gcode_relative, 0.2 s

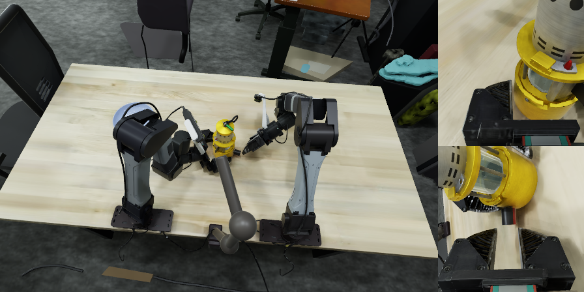R 291 -84 40, -39 74 -55, 68 -17 -71, 31. L 295 -3 29, 48 -81 -33, -86 -51 0, 90. Camera -170 -8 846, 50 3 -87, 9 -100 2

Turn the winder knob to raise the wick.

T1 G91 G1 X0.0 Y0.0 Z0.0 A0.0 B0.0 C0.0 S31.6
T2 G91 G1 X0.6 Y0.3 Z-0.5 A0.0 B0.2 C0.1 S75.1
